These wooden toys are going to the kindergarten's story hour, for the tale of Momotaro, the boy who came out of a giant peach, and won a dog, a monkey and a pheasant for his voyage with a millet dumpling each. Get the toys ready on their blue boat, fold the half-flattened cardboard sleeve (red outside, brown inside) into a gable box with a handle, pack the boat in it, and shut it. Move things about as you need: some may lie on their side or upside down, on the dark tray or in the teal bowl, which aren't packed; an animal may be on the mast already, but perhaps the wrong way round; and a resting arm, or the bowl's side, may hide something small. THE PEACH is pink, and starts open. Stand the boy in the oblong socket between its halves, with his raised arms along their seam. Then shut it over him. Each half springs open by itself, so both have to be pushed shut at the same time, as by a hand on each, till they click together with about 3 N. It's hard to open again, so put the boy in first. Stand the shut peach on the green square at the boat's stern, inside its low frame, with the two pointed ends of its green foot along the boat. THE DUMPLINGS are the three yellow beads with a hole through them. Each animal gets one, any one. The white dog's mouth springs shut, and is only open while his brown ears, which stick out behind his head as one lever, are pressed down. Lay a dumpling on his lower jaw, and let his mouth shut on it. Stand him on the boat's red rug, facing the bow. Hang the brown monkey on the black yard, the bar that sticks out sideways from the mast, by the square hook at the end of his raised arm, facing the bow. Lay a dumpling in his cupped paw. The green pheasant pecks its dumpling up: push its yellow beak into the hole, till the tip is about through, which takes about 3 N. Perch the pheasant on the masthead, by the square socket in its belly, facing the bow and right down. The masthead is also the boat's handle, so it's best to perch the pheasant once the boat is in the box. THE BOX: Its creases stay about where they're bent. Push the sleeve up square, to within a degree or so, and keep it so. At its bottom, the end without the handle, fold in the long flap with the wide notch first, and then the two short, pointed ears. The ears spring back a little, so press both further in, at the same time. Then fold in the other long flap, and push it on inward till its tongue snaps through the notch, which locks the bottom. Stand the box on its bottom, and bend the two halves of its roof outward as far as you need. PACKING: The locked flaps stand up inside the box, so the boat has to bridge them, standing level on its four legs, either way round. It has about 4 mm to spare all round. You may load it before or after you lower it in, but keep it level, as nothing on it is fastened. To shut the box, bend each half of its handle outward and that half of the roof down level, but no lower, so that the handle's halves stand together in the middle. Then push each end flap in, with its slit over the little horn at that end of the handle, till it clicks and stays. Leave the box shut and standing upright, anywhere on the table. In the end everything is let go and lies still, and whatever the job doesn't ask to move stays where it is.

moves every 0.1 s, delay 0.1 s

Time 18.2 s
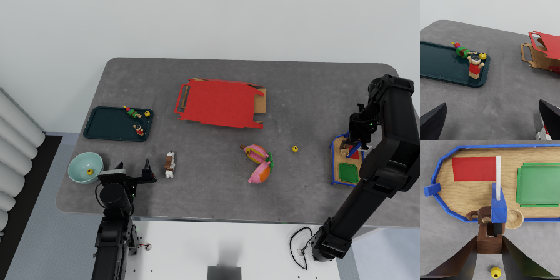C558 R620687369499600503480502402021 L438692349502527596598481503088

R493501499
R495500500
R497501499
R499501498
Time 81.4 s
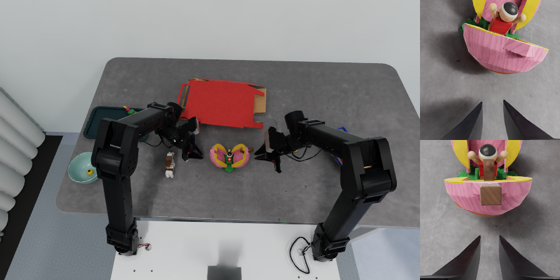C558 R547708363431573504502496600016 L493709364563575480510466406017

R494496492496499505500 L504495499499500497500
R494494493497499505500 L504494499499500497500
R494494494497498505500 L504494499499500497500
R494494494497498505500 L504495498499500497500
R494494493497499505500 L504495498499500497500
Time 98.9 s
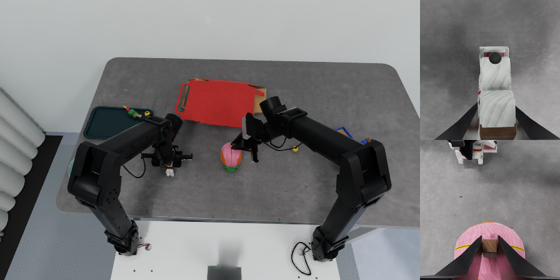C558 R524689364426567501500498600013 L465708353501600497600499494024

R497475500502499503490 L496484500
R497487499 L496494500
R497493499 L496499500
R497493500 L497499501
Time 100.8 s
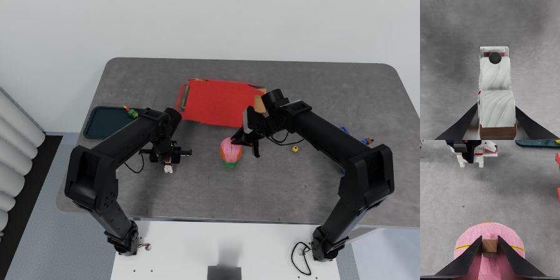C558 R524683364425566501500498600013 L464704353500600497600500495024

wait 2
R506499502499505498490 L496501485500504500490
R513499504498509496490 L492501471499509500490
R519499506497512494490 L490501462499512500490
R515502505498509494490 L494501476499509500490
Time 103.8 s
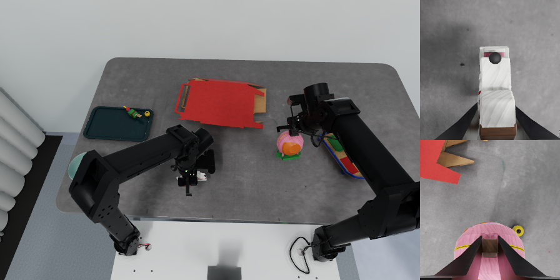C558 R574678370492590542598501517013 L486705342496600501502501400024

R526498504502516493490 L525502519499512499490
R527498504502516493490 L527502520499511499490
R528498504502517492490 L529503521499511499490
R528498504502517492490 L529503521499511499490
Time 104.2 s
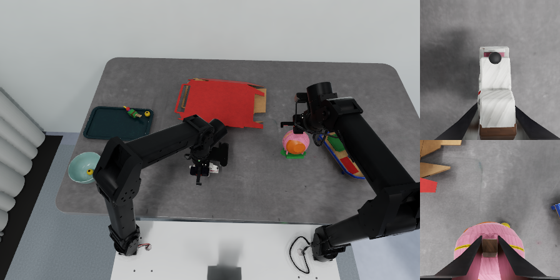C558 R580678371500590543600499502013 L497706351497600502489502401024

R529498504502518492490 L528503521498510500490
R529499504502518492490 L528503522498510500490
R523499503502513493490 L517503511498507500490
R526498503503514492490 L517507510498507500490
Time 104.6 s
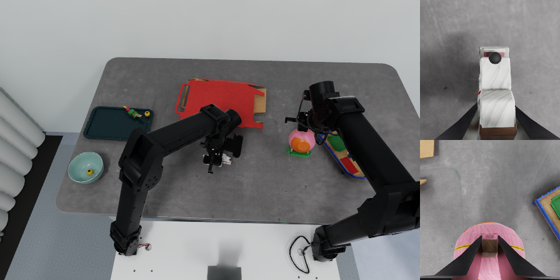C558 R585678372509590543599496486013 L507707360497600503478503402024

R531497504503518492490 L522509515498508500490
R529497504503516491490 L518509512498507500490
R531497504504518491490 L509512503498504500490
R533496505505520491490 L505516499498503500490
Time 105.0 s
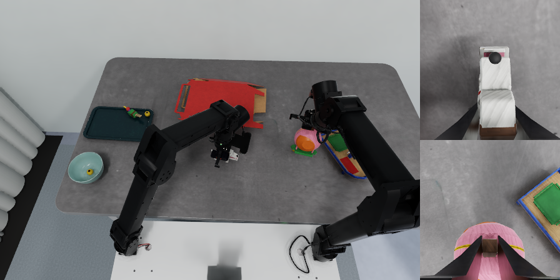C558 R590677373518588543596495471013 L513709365497600503472502404024

R538495506506523490490 L505515500
R540494505506524489490 L503512498
R540493505506524489490 L501507497498501500504
R540493505507524489490 L501505497
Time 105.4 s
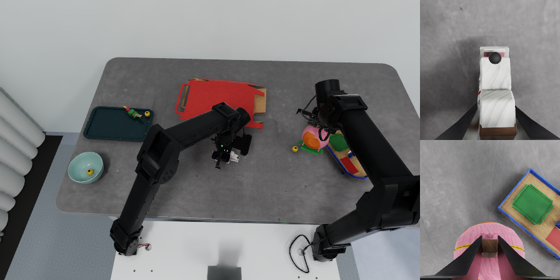C558 R599678375532585541586492449013 L513713365497600503471502404024

R540493504508524489490 L501504497498501500514
R539492503508524489490 L501503497498501499512
R539491503508524488490 L501502497498501499508
R540491502508524488490 L501502497
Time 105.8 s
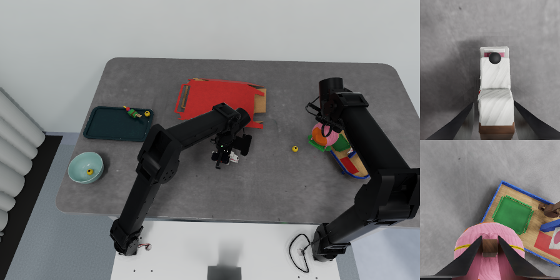C558 R607678377546581538570494429013 L513713365497600503471502404034

R531491500506517489490 L501503496
R528491499505515489490 L501503496
R528491500505515489490 L502503496
R530491499505516488490 L502502496
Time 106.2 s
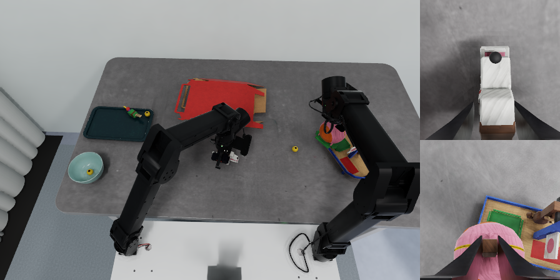C558 R613678379553577535559496419013 L513713366497600503471502404034

R525490497504513489490 L501502496
R522490497503511489490 L501503496
R521490498503511489490 L501503496
R523490497503511489490 L501502496
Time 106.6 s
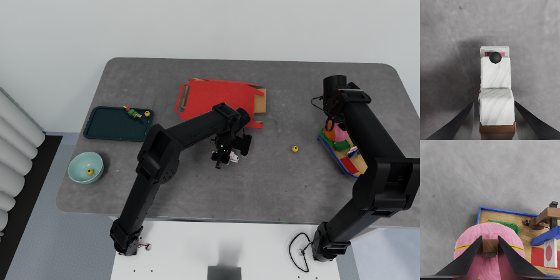C558 R617678380559574533551498414013 L513713366497600503471502404034

R523490496503511489490 L501502496
R523490496503511489490 L501503496
R522490497503511489490 L501503496
R519490496502509489490 L501503496
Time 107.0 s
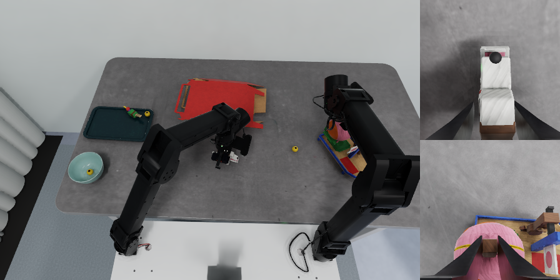C558 R620678381562572531545500411013 L513713366497600503471502404034

R517490495501507490490 L501502496
R515490495500506490490 L501502496
R514491494500506490490 L502502497
R514491494500506490490 L501502497
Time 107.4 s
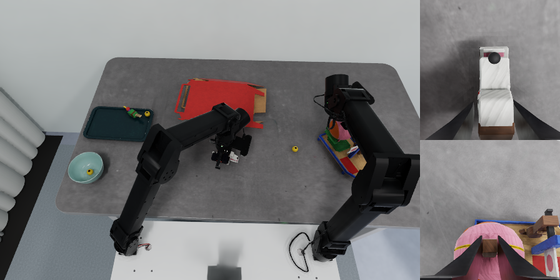C558 R620677381563571531544500410013 L513713365497600503471502404034

R514491494500506490490 L501502497
R513491494500506490490 L502502497
R513491494500505490490 L501502497
R514491494500505490490 L501502497
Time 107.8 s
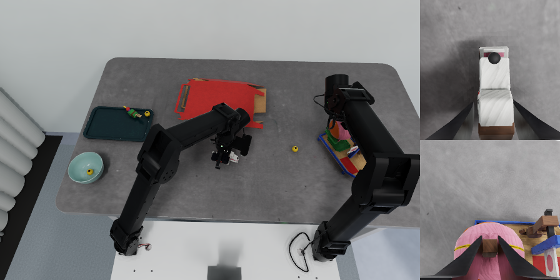C558 R620678381563571531543500410013 L513713365497600503471502404034

R514491494500505491490 L502502497
R513490495500505491490 L501502497
R513490495500505491490 L501502497
R513490494500505491490 L501502497
R513490494499505491490 L501502497
R513490494499505491490 L501502497
R513491494499505491490 L501502497
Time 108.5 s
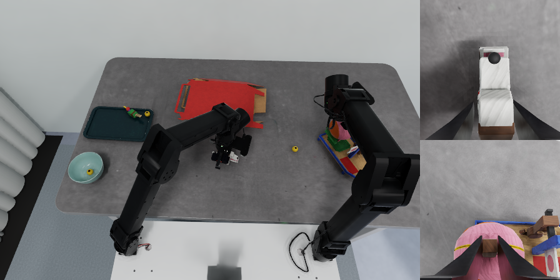C558 R620677381563571531543501410013 L514713365497600502471501404034

R513492494499505491490 L501502498
R513492493499505491490 L501501498
R513492494499505491490
R513492494499505491490
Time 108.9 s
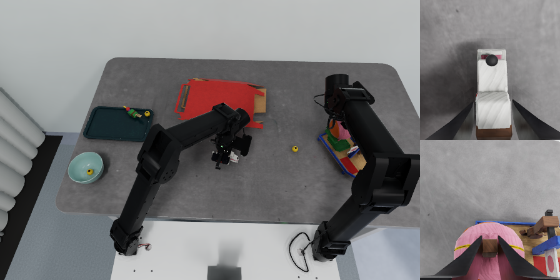C558 R620677381563571531543501410013 L514713365498600502470501404034

R513492493499505491490 L500489499
R513492494499505491490 L500478499
R513492494499505491490 L499463499499498499495
R513492493499505491490 L497454500498495497495
R513492493499505491490 L496465499495490493492
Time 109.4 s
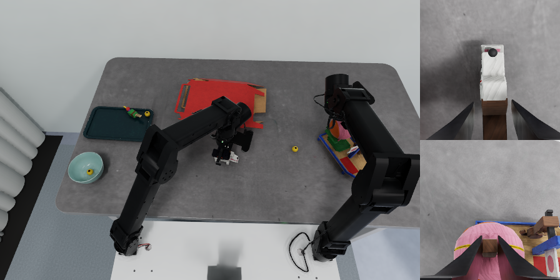C558 R620677381563571531543501410013 L514702365500600501472501404031

R513492494499505491490 L495480498493486490494
R513492494499505491490 L497491498492485488491
R513492494499505491490 L500494500492485487494
R513492494499505491490 L502494501493485486490
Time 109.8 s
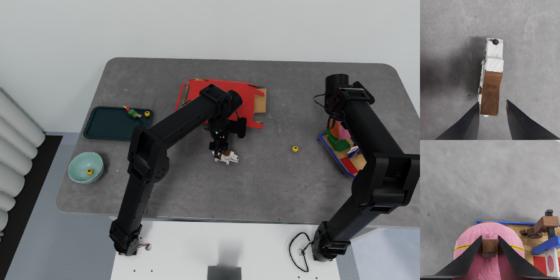C558 R620677381563571531543501410013 L512696365514599492489494401021

R513492494499505491490 L502494501493485486492
R512492494499505491490 L503493502492485486490
R510493495500504493490 L503493502492485486493
R507495496500503495490 L502494502492486486489
